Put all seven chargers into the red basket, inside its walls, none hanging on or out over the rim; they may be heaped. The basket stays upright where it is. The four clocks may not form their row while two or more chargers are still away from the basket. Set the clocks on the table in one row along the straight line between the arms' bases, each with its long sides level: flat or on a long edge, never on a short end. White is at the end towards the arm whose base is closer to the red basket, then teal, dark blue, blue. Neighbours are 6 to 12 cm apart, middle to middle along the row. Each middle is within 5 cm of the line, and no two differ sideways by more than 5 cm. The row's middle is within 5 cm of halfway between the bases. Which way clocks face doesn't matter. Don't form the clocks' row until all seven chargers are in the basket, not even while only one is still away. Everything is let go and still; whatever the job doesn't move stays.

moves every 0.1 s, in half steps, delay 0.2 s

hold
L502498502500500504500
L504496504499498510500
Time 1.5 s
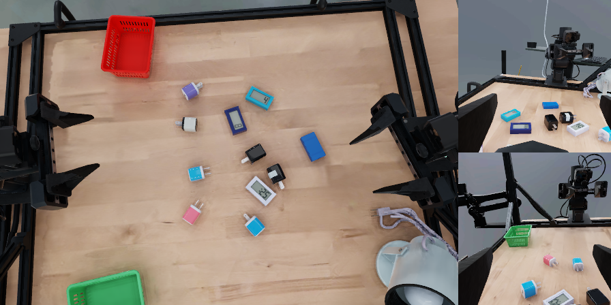C578 R554625272405498468468509594080 L447626282598495520520497402080

L508494507501498514500
L509496509501496518500
L513496513500496522500
L517494513498496526500
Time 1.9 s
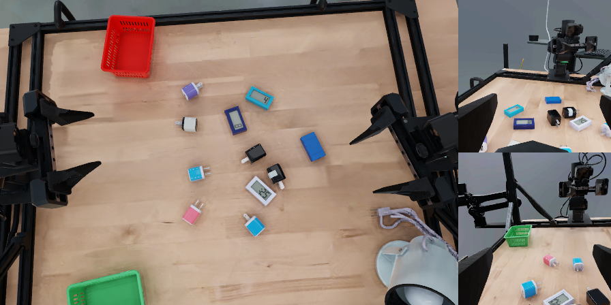C578 R554625272405498468468509594080 L448625283598502522522499402080

L521494518498494528500
L525496520496494530500
L528502524496492534500
L532504526493492538500
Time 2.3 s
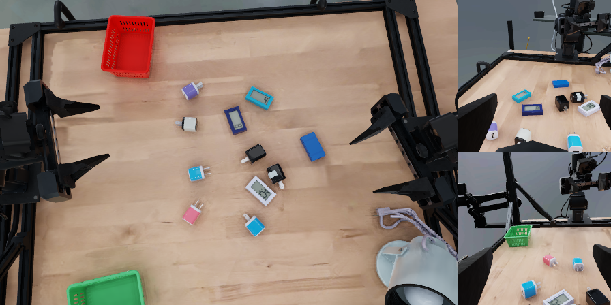C578 R554625272405498468468509594080 L451624286595517524524502403080

L538508529491492537500
L542514533491490539500
L543522537489490539500
L543524541487490539500
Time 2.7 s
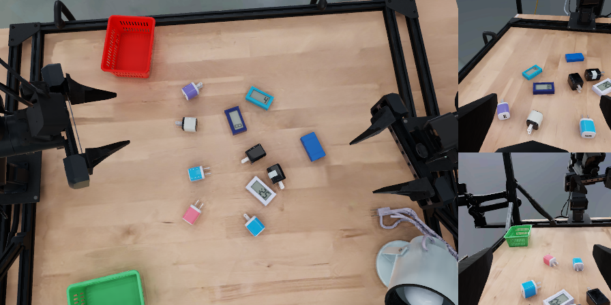C578 R554625272405498468468509594080 L459626292584546529529505405080

L543534545485490539500
L543540545483490539500
L539548549481488539500
L537550549481488537500
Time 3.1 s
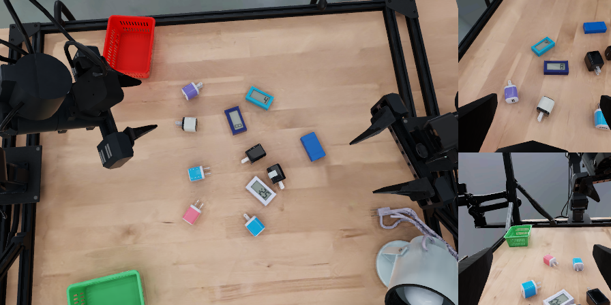C578 R554625272405498468468509594080 L468632301566569529535506406080

L532556551481488535500
L527562548482488533500
L521562548482488531500
L517562543482488529500
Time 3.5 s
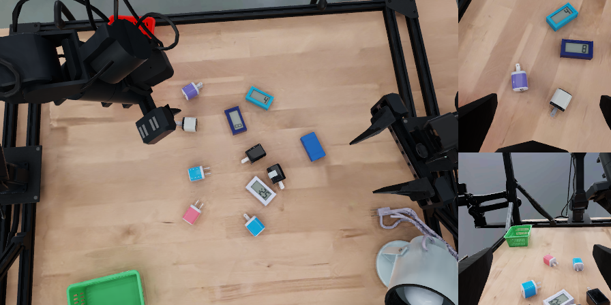C578 R554625272405498468468509594080 L475643311544587523541503409080

L513560539482488527500
L507558537482490523500
L504552530485492519500
L502544526487492517500
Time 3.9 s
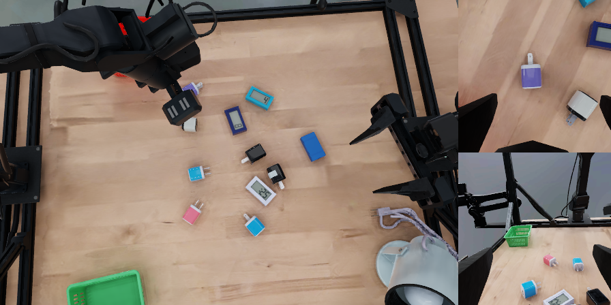C578 R554625272405498468468509594080 L478656320524596515548501412080

L501536520489494513500
L499528514493494510500
L497518508496496506500
L500506502
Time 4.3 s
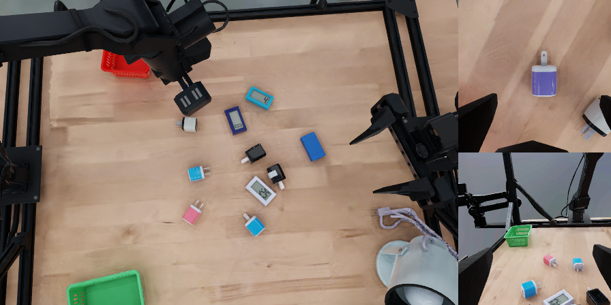C578 R554625272405498468468509594080 L479664325513599507552499415080

hold
hold
hold
hold
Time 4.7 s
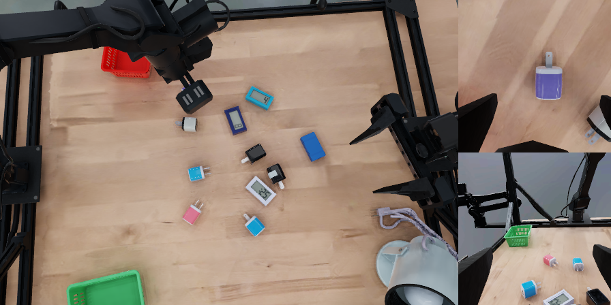C578 R554625272405498468468509594080 L478666326511599506554499416080

L502512498495500508474
L504522500489498515474
L508528501486496521484
L508528501486496521500
L504530502491498511500
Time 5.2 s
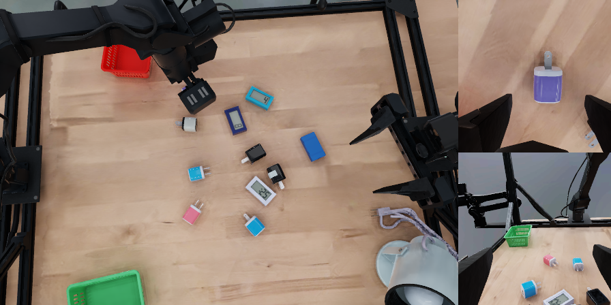C578 R554625272405498468468509594080 L479669325504600501554499416056

L502530502
L500524498
L498520498
L498520500
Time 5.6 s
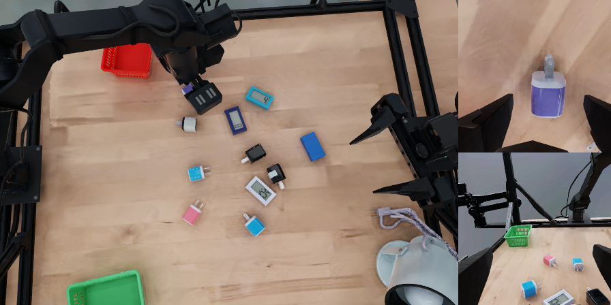C578 R554625272405498468468509594080 L480675326497600496556498417055

L500514500500500500460
L500506500500500502460
L500500500500500500460
L500500500500500500473
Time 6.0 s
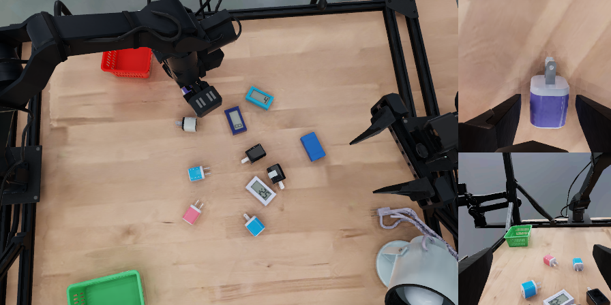C578 R554625272405498468468509594080 L480678325497600496556498417035

L500500500502500500473
L500500500500500500473
L500488500
L500476500
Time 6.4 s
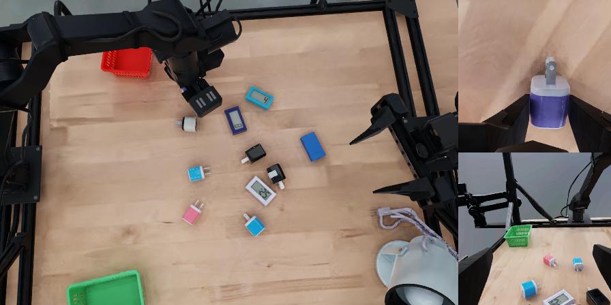C578 R554625272405498468468509594080 L480678325497600496556499417028

L500470500500492500490
L500470500502484500490
L500476502502482500490
L500476502500482500490
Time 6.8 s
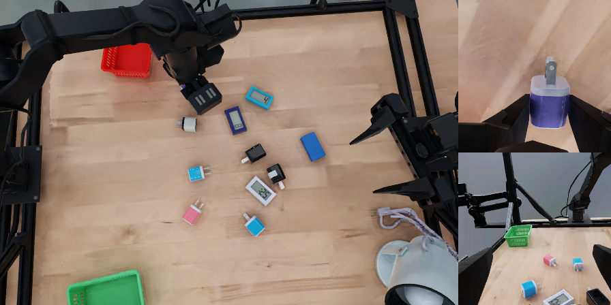C578 R554625272405498468468509594080 L480673325497600496558498418028

L500472500500482500490
L502476500500484500490
L500488500500492500490
hold
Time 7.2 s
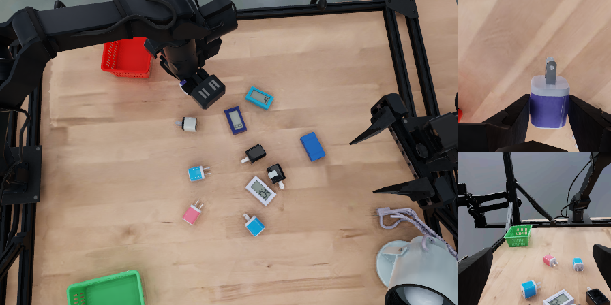C578 R554625272405498468468509594080 L480668326497600496568499427028

hold
hold
hold
L483492513500488498490
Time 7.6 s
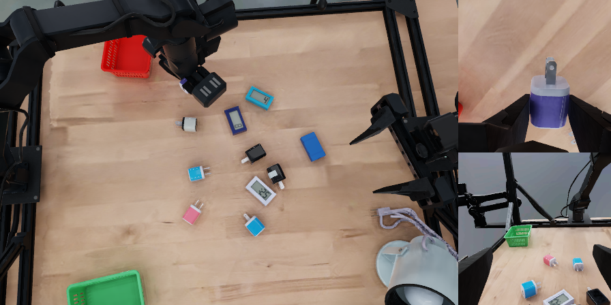C578 R554625272405498468468509594080 L480667326497600496570499428028

L441474544497456492490
L390460572495420486490
L360456574493402483490
L366464554493408483490
L408476529495438488490
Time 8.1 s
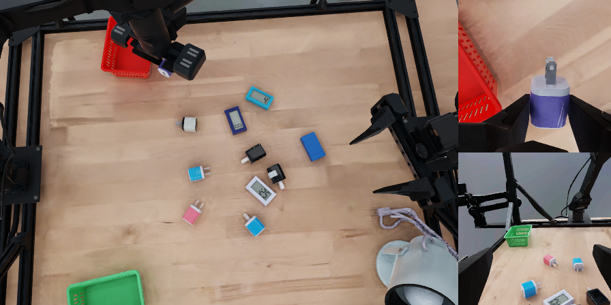C578 R554625272405498468468509594080 L465661336505600494591493458028

L461492509496474496490
L494498500
hold
hold
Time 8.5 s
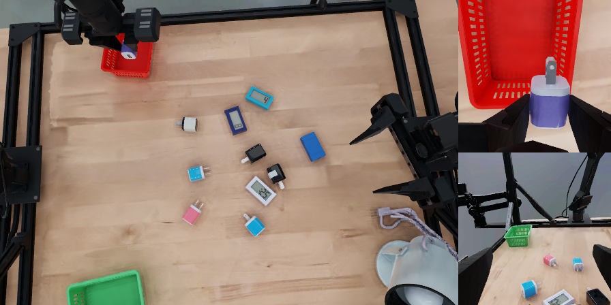C578 R554625272405498468468509594080 L449657342513599495599486494028

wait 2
L498510502
L494524500
L496530500
L496528500500502500490
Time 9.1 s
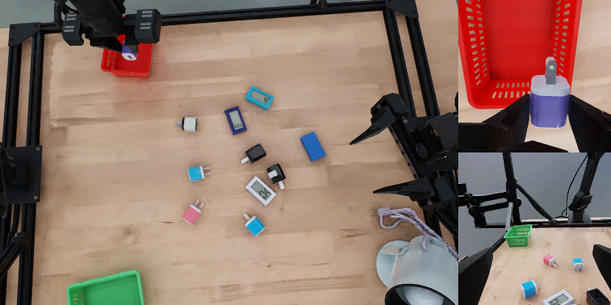C578 R554625272405498468468509594080 L449658342513599495599486494028

L498528500
L498530500
L500530500
L500532500
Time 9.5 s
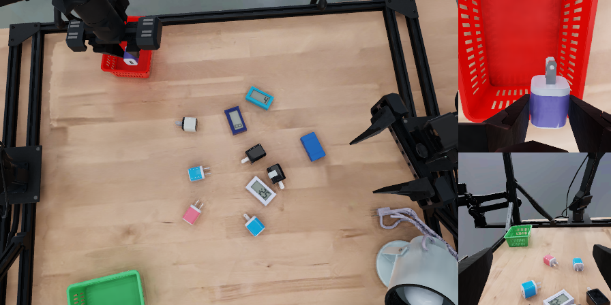C578 R554625272405498468468509594080 L448664342514599495599486493028

L500532500
L500530500
L500530498
L500526498
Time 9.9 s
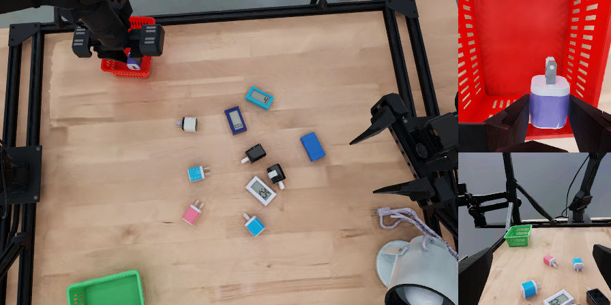C578 R554625272405498468468509594080 L448670342514599495599486493028

L500520500
L500518500
L500512500500500500514
L500504500500500500505
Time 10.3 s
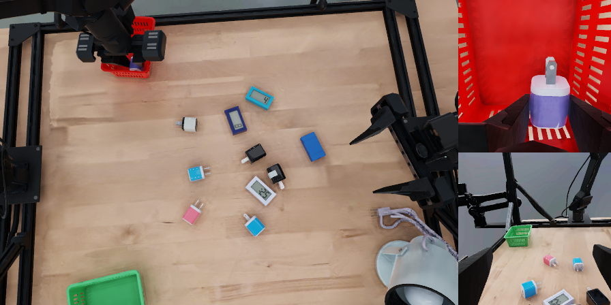C578 R554625272405498468468509594080 L448675341514599495599486493028

hold
hold
hold
hold
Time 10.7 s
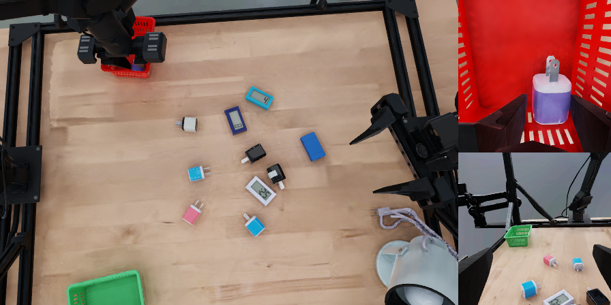C578 R554625272405498468468509594080 L448676341513599495599486493033

hold
L500488500
L500476502
L500470502
L500470500
L500470500
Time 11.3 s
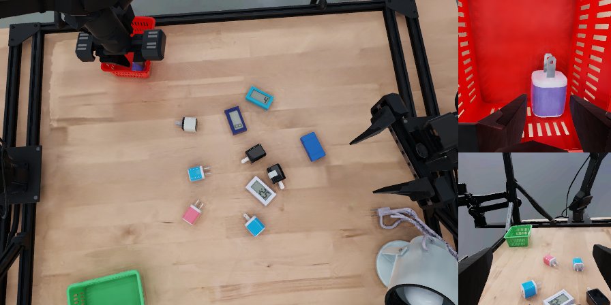C578 R554625272405498468468509594080 L448673341513599495599486493033

L500470500
L500480500
L500478500500500500521
L500474500502500500521
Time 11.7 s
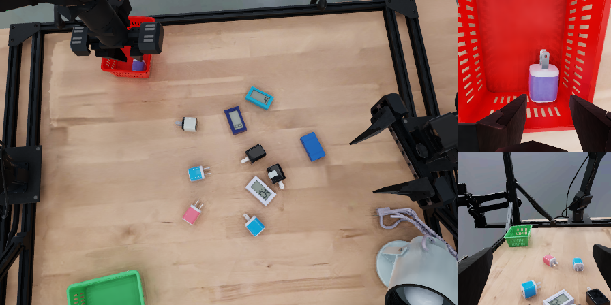C578 R554625272405498468468509594080 L448667342514599495599486493033

L500470500502500500513
L500474500
L500488500
hold
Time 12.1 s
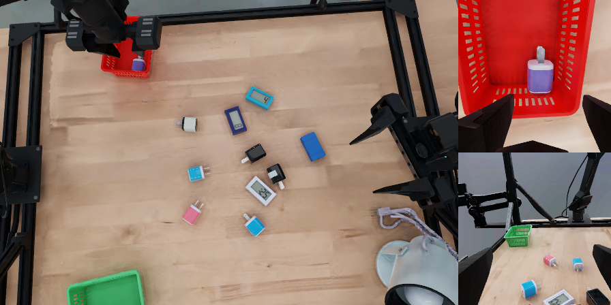C578 R554625272405498468468509594080 L448662341514599495599486493053

hold
hold
L508500495500506500500
L528502478500518502500
L556506454502536504500
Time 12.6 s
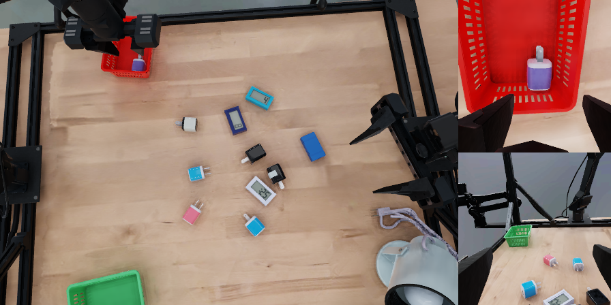C578 R554625272405498468468509594080 L448661341514599495599486492053

L578510426504554506500
L592512400504568506500
L595512379504576506500
L590512364506580506500
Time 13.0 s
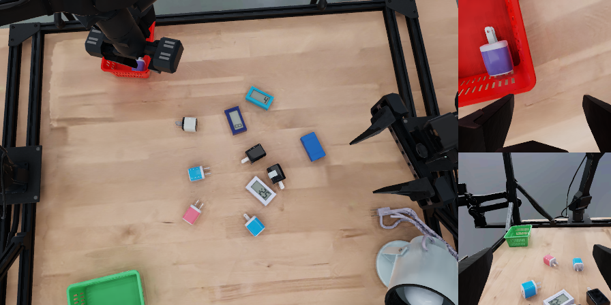C578 R554625272405498468468509594080 L458662333510599494595488471053

L579514351508582507500
L565514350508580507500
L549512357506574506500
L533510376506562504500
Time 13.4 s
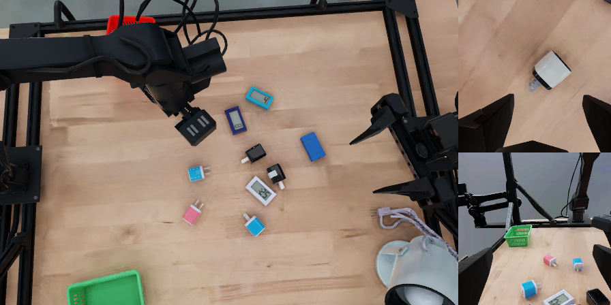C578 R554625272405498468468509594080 L478665301501600494560494420053

L519510403504546504500
L508506442504528502500
L504502478500510500500
hold
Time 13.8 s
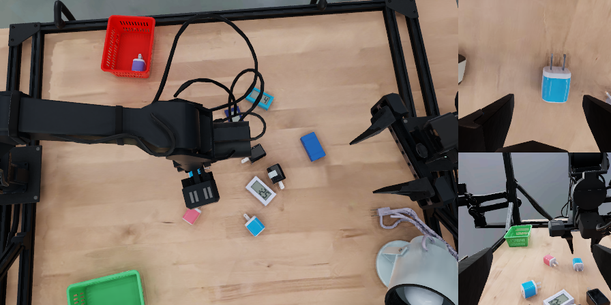C578 R554625272405498468468509594080 L484667278497600497524498403053

hold
hold
hold
hold
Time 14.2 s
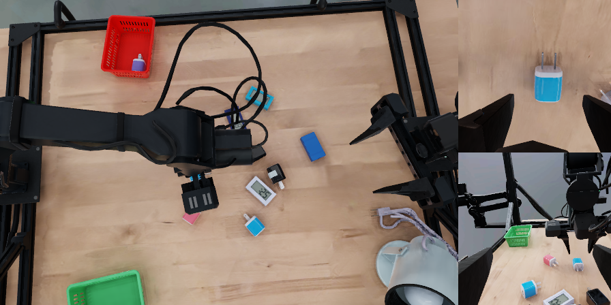C578 R554625272405498468468509594080 L484667277496600498522499403053

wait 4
L500510498
L498522498
L496530496
L498520498
L500520500
L500520500
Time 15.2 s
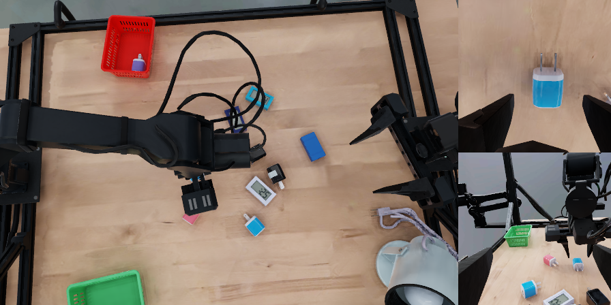C578 R554625272405498468468509594080 L484671276496600498522499402053

L498524500
L498516500
L500514498
L500516500
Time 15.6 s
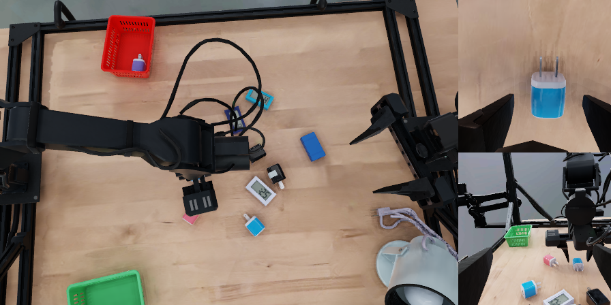C578 R554625272405498468468509594080 L484675276496600498522499402053

L500514500
L498506500502502502460
L498502500500502502460
L500500500500500500460
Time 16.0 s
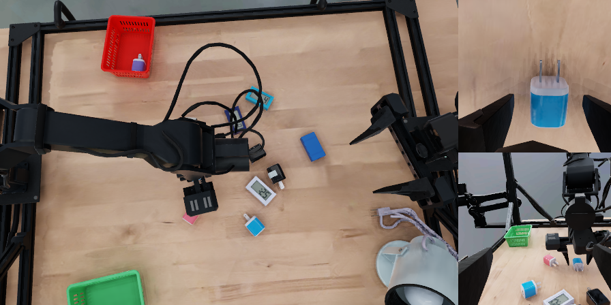C578 R554625272405498468468509594080 L484677276496600498522499402047

L500500500500500500473
L500502502500500500473
L500500500500500500473
L500488500
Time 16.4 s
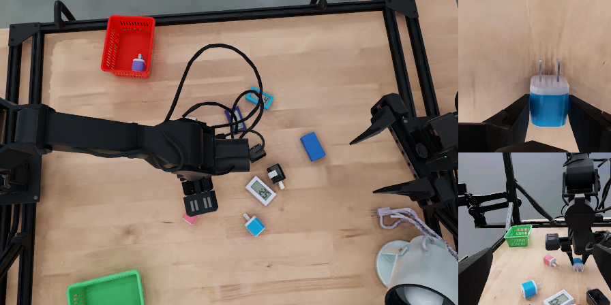C578 R554625272405498468468509594080 L484678276496600498521499402028

L500476500
L500480500
L500480500
L500476500
L502468500
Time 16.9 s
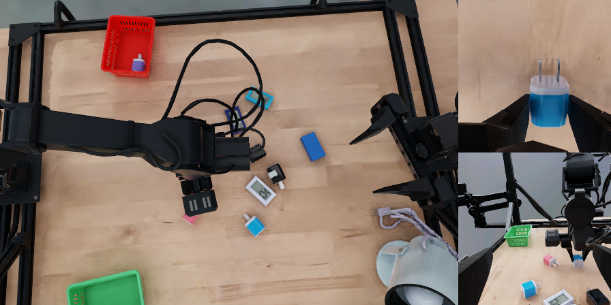C578 R554625272405498468468509594080 L484674276496600498521499402028

L500480500
L500492498
hold
hold
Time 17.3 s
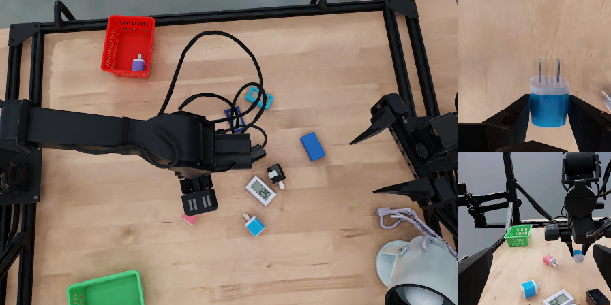C578 R554625272405498468468509594080 L484670276496600498521499402028

hold
L499496512500496500490
L493494544502482500490
L482486587504462502490
L465480624506444504490
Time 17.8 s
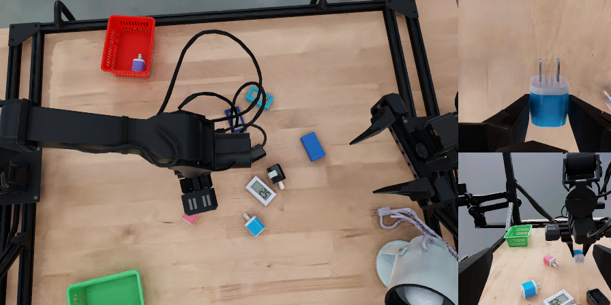C578 R554625272405498468468509594080 L484670278496600498524499403028

L447476647506432504490
L426474659506424506490
L408472660506418506490
L393470649506418506490
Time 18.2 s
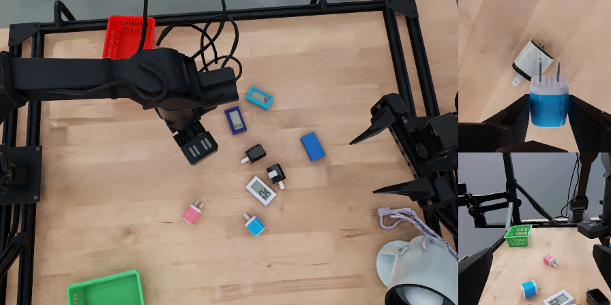C578 R554625272405498468468509594080 L476666303493600499560503420028

L384470630506422506490
L384476606506428506490
L396480581506438506490
L416484556504452506490
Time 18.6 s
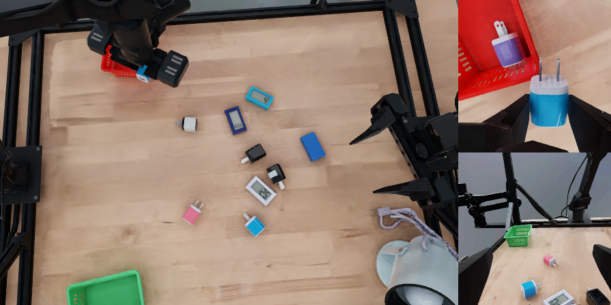C578 R554625272405498468468509594080 L454660333489599498593510464028

L447488532502472504490
L481494513500490502490
hold
hold
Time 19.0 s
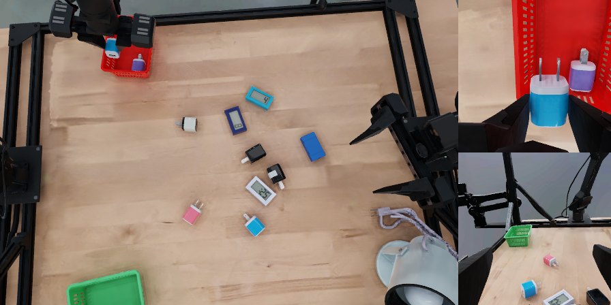C578 R554625272405498468468509594080 L439658343486599497599514492028

hold
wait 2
L500514500
L498524500
L500530498
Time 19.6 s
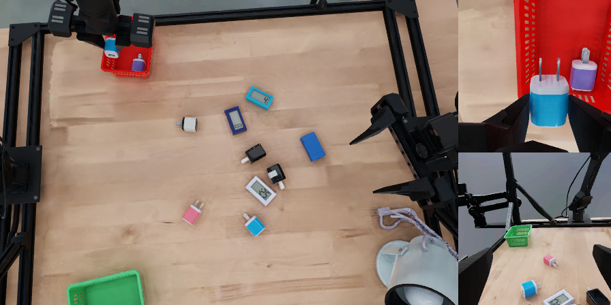C578 R554625272405498468468509594080 L439658343486599497599514492028

L500528500
L500530500
L500530500
L502530500
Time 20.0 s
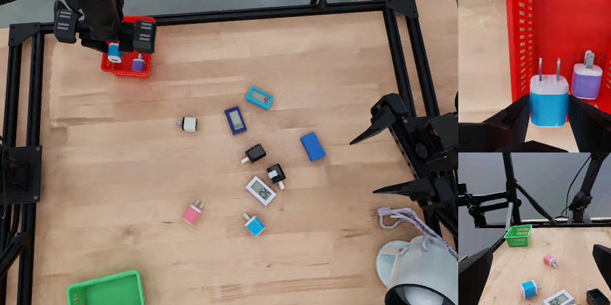C578 R554625272405498468468509594080 L439663343486599497599514492028

L500526500500502498490
L500526500
L500528498
L498530500
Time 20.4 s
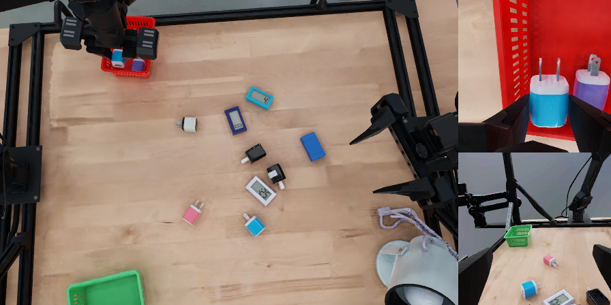C578 R554625272405498468468509594080 L439669343486599497599513491028

L500520500
L500516500
L500514500
L498510500500500502514
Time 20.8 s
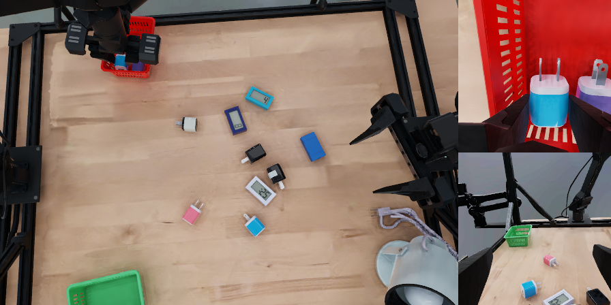C578 R554625272405498468468509594080 L439674343487599497599513491028

L500504498500500500505
hold
hold
hold
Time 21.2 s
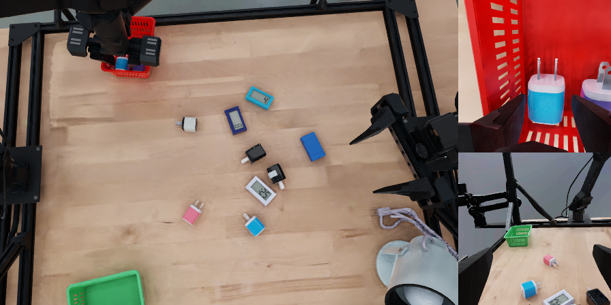C578 R554625272405498468468509594080 L439676343486599497599513491035

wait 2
L500488500
L500476502
L502468502
L500470500
